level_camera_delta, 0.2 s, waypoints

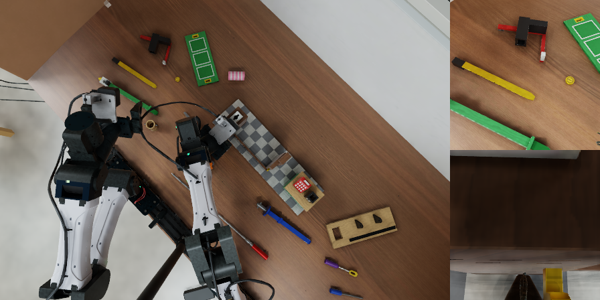R -1 880 149, 52 73 44, 67 -2 -74, 0. L -275 690 197, 10 56 82, 99 1 -13, 93. Camera 911, -1 99 11, 100 1 0

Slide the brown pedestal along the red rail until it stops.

R506492512504501500500 L500499500500500500501
